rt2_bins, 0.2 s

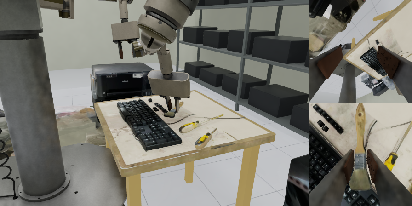R 521 -98 71, 32 30 -90, 69 -72 0, 25. L 461 329 220, 0 -18 -98, 72 -68 12, 69. Camera 112 -884 421, 36 87 -35, 92 -38 0

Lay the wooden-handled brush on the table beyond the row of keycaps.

0 159 160 128 129 128 118 212 150 104 104 120 143 183 70
